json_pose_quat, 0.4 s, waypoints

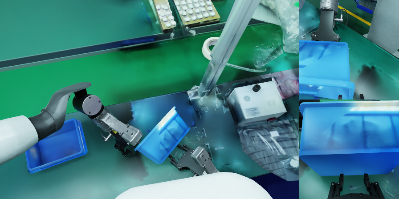R 261 -106 19, 76 51 -41, 56 -83 0, 44. L 306 42 55, -42 -42 -81, -67 74 -3, 39. Camera 107 28 833, 43 -10 -90, -22 -97 0
{"right": {"position": [0.261, -0.106, 0.019], "rotation": [0.160, -0.802, -0.244, -0.521], "gripper": 0.044}, "left": {"position": [0.306, 0.042, 0.055], "rotation": [0.286, 0.339, -0.888, 0.125], "gripper": 0.039}}

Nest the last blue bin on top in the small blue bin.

{"right": {"position": [0.261, -0.106, 0.020]}, "left": {"position": [0.301, 0.037, 0.050], "rotation": [0.284, 0.337, -0.889, 0.124], "gripper": 0.040}}
